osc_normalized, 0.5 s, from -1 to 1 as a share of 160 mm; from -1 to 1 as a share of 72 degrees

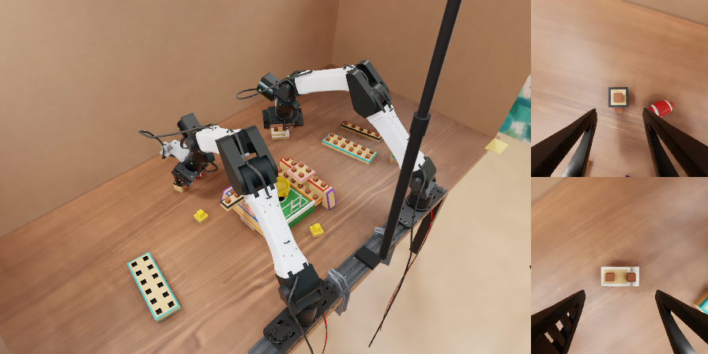R 528 -199 66, 34 -25 -91, -59 -81 0, 91. L 553 202 62, 47 17 -87, 35 -94 0, 60. Camera -251 601 912, 52 -48 -70, -68 -73 0

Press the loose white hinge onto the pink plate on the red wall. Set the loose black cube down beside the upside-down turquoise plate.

[0.074, -0.063, -0.216, 0.000, 0.000, -0.001, -0.92, 0.097, 0.043, -0.213, 0.000, 0.000, 0.000, -0.24]
